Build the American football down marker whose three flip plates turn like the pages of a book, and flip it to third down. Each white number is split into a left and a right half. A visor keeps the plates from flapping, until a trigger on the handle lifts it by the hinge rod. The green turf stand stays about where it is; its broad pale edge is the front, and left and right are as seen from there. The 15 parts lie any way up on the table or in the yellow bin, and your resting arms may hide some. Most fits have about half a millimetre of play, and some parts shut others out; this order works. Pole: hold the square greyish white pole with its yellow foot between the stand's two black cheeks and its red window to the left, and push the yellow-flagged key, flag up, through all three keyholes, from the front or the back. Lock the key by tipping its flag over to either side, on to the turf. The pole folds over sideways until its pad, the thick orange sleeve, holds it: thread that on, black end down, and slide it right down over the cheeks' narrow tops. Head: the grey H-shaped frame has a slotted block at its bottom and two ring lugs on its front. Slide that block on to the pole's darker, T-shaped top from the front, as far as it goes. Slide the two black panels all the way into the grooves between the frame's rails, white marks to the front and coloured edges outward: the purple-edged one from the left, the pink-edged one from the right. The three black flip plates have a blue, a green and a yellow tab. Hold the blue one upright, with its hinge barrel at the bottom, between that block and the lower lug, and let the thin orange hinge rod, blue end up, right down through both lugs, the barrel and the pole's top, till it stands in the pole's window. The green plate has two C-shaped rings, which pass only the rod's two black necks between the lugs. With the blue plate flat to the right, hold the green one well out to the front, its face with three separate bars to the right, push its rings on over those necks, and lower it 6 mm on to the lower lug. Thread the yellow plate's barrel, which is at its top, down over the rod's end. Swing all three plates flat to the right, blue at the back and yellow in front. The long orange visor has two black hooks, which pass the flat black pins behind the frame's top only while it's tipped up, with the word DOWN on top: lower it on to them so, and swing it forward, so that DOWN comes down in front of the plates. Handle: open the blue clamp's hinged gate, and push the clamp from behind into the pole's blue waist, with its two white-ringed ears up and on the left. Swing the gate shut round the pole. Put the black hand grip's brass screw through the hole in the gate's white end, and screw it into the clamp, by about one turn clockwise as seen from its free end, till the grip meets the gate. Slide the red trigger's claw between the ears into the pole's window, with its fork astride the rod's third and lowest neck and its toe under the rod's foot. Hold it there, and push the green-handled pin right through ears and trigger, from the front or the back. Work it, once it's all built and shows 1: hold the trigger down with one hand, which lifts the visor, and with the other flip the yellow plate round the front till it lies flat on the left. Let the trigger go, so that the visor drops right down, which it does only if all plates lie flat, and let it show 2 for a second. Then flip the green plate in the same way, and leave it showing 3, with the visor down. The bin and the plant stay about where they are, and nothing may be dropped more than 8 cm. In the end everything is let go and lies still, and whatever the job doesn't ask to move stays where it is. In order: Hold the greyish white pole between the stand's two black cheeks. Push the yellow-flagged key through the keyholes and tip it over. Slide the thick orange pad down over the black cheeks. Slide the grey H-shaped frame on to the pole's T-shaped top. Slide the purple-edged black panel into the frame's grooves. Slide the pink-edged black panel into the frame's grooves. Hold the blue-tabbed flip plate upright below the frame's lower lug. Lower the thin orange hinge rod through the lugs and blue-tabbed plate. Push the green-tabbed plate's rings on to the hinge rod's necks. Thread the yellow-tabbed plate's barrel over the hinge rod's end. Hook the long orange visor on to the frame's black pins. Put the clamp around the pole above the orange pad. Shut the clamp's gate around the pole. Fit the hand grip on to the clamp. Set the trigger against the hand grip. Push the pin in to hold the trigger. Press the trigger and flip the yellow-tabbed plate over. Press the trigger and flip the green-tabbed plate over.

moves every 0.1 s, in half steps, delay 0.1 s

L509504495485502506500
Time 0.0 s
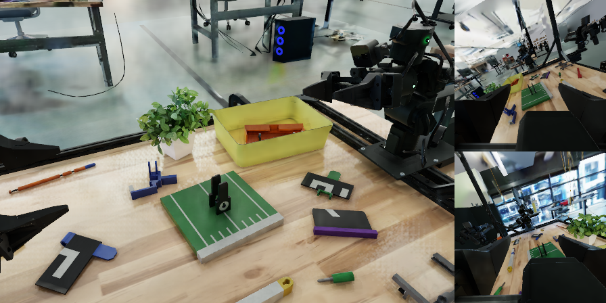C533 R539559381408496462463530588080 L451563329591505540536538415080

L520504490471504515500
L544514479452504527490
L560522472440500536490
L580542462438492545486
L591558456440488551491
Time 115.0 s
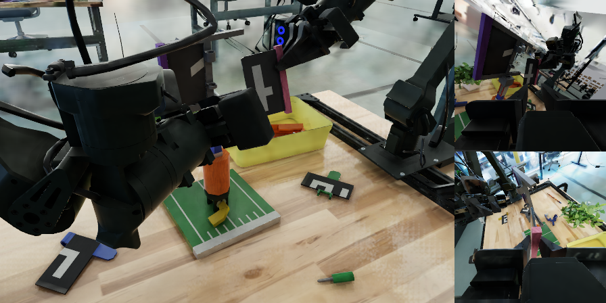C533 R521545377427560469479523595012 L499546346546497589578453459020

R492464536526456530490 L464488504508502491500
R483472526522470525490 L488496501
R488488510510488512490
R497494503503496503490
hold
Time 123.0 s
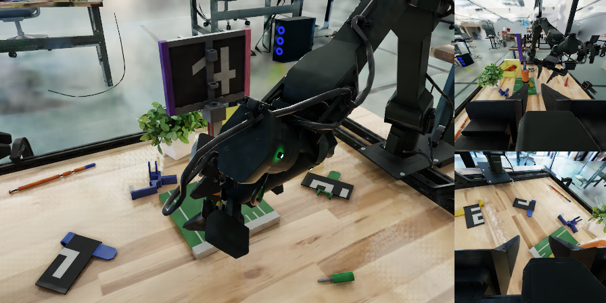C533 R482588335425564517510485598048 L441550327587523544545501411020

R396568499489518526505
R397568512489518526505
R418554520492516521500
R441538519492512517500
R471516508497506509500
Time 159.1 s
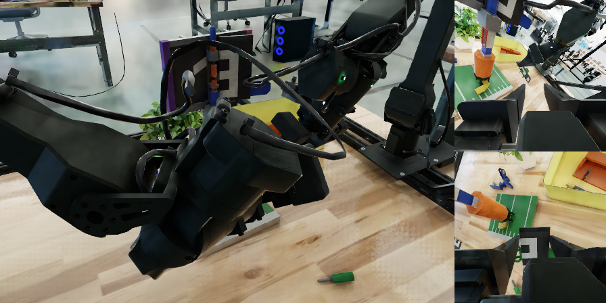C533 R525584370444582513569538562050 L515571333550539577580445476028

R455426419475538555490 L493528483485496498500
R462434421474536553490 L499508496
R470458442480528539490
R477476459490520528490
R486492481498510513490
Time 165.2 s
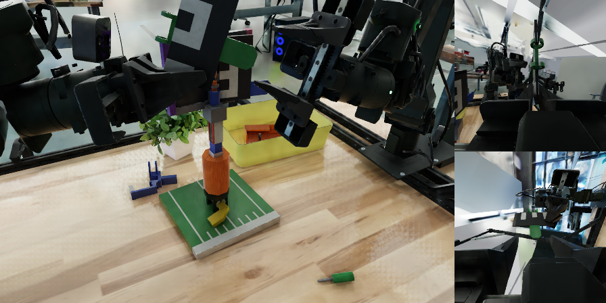C533 R511528335417464458468593484052 L496531331598480500497484401003

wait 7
R485496492
R470490484
R465488479
R467488480
R477490486
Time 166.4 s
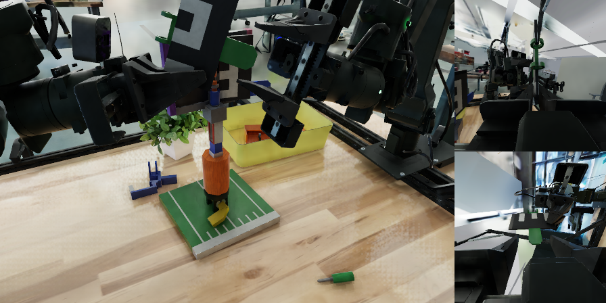C533 R505526332417464458467593484052 L496531331598480500497484401003

R483490491
R491496497500500500460
R498498499500500500460
R500500500500500500461
R500500500500500500477
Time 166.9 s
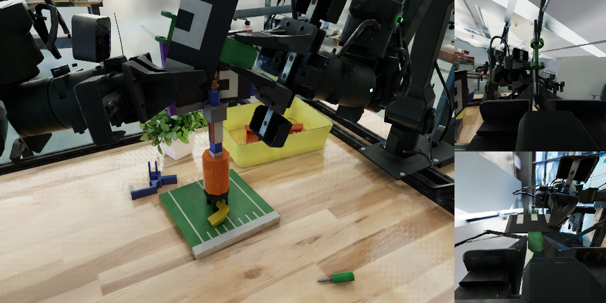C533 R502525331417464458468593484023 L496531331598480501497484401003

R501500498500500500477
R501500498500500500477
hold
hold
hold
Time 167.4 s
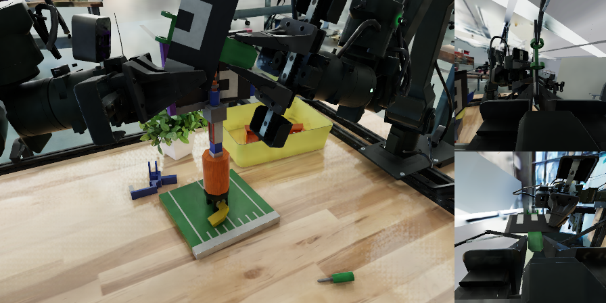C533 R502525331417464458468593484023 L496531331598480500497484401003

hold
L500500500500500500527
L500500500500498500527
L477506499500500500520
L452514500
L442516500
L443512498
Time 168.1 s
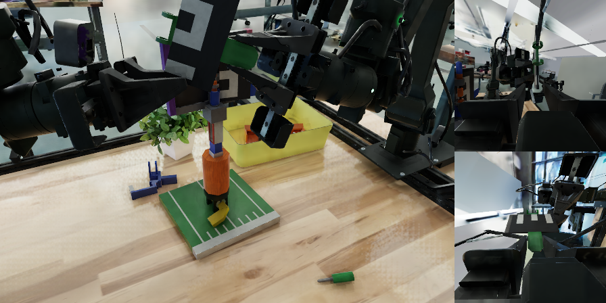C533 R503525330417464458468593484023 L488533331598480501498484401028

L467514508507486504500
L486518517515472508500
L496524530523452516500
L497528538530440523500
L492524536534434532500
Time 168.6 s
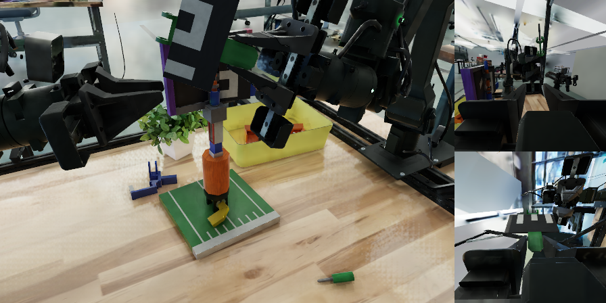C533 R503525330417464458468593484023 L484539336596489526526501403028

L486518529534434536500
L475510520532438538500
L469506513531442541500
L471502507525456534500
L475496501517468524500
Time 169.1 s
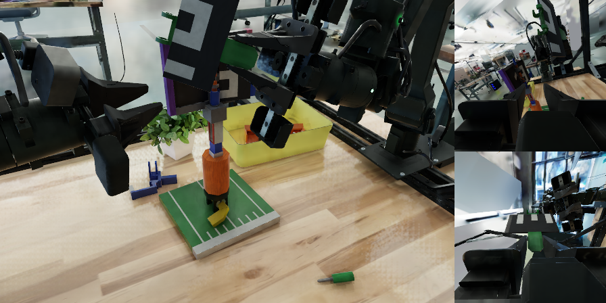C533 R503525330417464458468593484023 L479541339576503565559538429028

R500512508497510490490 L487498498508486512500
R500528515496520478490 L496498499504496505500
R512552532496538464490
R522568546498550457490
R544570566503562460490
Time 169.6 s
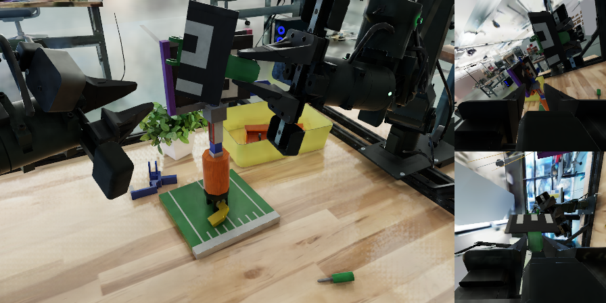C533 R505534336404483480485598488023 L477541339570504572562548437028

R560566576508566464490
R549544569509552474490
R530524560508536485490
R498510544505516494490
R477504534
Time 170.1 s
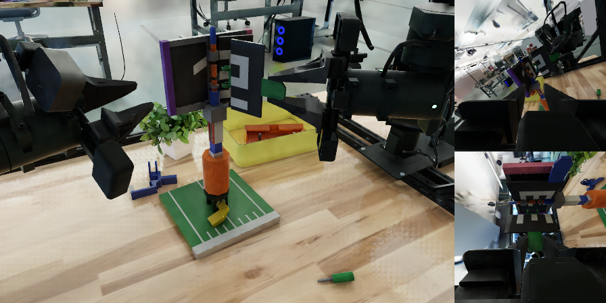C533 R514543352402501518500600497023 L477541339570504572562548437028

R478500519
R493500506
hold
hold
hold
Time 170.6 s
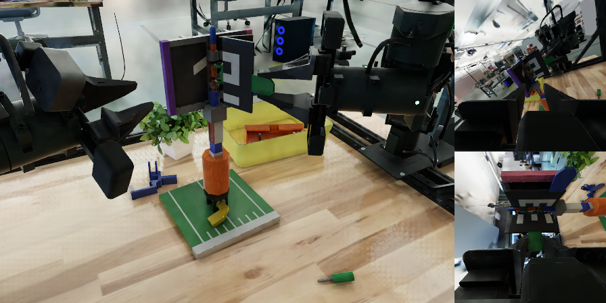C533 R511544354402501517500600497023 L477541339570504572562548437028

R503500503501500502490
R505500503499498502490
R504498501
hold
hold
hold
